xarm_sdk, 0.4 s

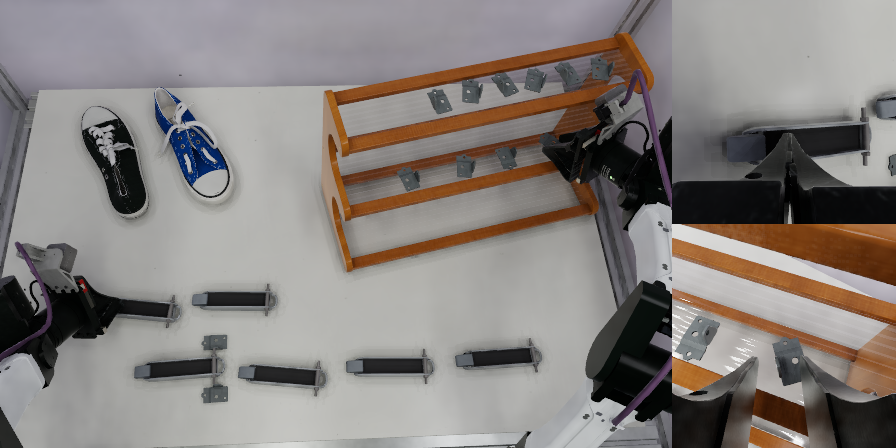R 519 -422 183, 81 50 -30, 53 -85 1, 37. L 313 327 34, 72 -39 -57, -14 -89 43, 0. Camera 7 2 1003, 41 -5 -91, -4 -100 4
right.set_servo_cartesian([519.0, -421.9, 183.5, 179.0, -72.3, 33.0])
right.set_gripper_position(333)
left.set_servo_cartesian([312.9, 326.5, 33.7, 143.2, -44.2, 18.6])
left.set_gripper_position(0)

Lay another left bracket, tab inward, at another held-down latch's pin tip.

right.set_servo_cartesian([518.4, -422.3, 184.8, 178.3, -72.3, 33.4])
right.set_gripper_position(298)
left.set_servo_cartesian([307.2, 325.4, 25.1, 144.3, -41.8, 18.3])
